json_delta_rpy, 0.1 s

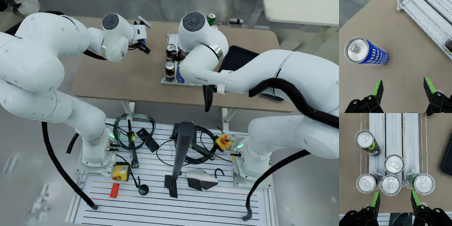R 319 -19 185, 35 0 -94, 0 -100 0, 61. L 476 229 99, 47 -17 -86, -55 -82 -14, 84. Camera -305 16 907, 43 3 -90, 8 -100 1

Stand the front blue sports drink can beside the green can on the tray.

{"right": {"position": {"x": 0.4, "y": 1.4, "z": 0.0}}, "left": {"grip": 1.00}}
